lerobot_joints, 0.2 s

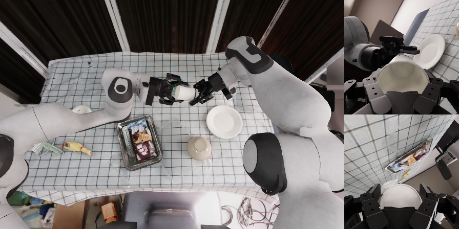R joints -7 50 4 -79 49 88 34, 617 -86 152, -38 81 -45, -86 -12 50, 67. L joints 48 78 -72 -106 -6 144 115, 627 -54 184, -3 -96 -28, -51 26 -82, 66. Camera 222 -24 885, 39 2 -92, 4 -100 -1
{"right_j1.pos": -6.7, "right_j2.pos": 49.6, "right_j3.pos": 3.9, "right_j4.pos": -78.7, "right_j5.pos": 49.4, "right_j6.pos": 88.0, "right_j7.pos": 33.8, "right_grip.pos": 79, "left_j1.pos": 48.3, "left_j2.pos": 78.2, "left_j3.pos": -72.4, "left_j4.pos": -105.5, "left_j5.pos": -6.1, "left_j6.pos": 143.9, "left_j7.pos": 115.3, "left_grip.pos": 78}

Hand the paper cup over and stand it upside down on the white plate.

{"right_j1.pos": -6.9, "right_j2.pos": 49.7, "right_j3.pos": 4.3, "right_j4.pos": -79.1, "right_j5.pos": 49.6, "right_j6.pos": 87.9, "right_j7.pos": 33.8, "right_grip.pos": 61, "left_j1.pos": 48.3, "left_j2.pos": 78.2, "left_j3.pos": -72.3, "left_j4.pos": -105.5, "left_j5.pos": -6.1, "left_j6.pos": 143.9, "left_j7.pos": 115.3, "left_grip.pos": 78}
